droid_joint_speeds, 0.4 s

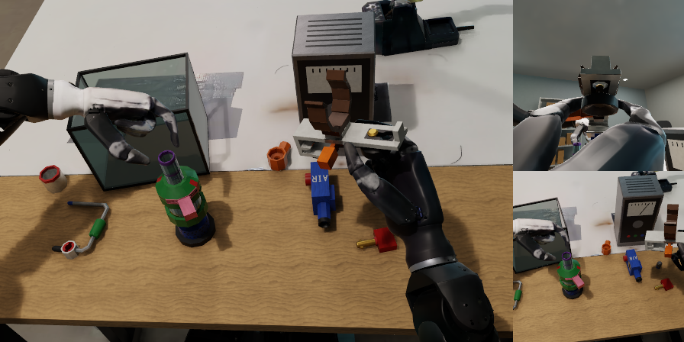R joints -14 -22 13 -10 51 -5 1, 430 -153 257, 23 66 71, 95 -30 -2, 31, tips -19 74 181, -21 130 190, -26 87 129, -44 91 126, -64 96 121. L joints -59 45 -49 23 -26 -10 -46, 459 121 177, -57 -64 -51, 75 -67 0, 39, tips 10 93 158, 9 160 163, 19 114 109, 37 109 105, 54 114 103. Camera 12 -189 710, 60 23 -76, 19 -97 -14

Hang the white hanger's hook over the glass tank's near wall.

[0.00, 0.00, 0.00, 0.00, 0.00, 0.00, 0.00, 1.00, 0.000, 0.000, 0.000, 0.000, 0.000, 0.000, 0.000, 0.000, 0.000, 0.000, 0.000, 0.000, 0.000, 0.000, 0.000, 0.01, 0.00, 0.00, 0.00, 0.01, 0.00, 0.00, 0.44, 0.000, 0.000, 0.000, 0.000, 0.000, 0.000, 0.000, 0.000, 0.000, 0.000, 0.000, 0.000, 0.000, 0.000, 0.000]
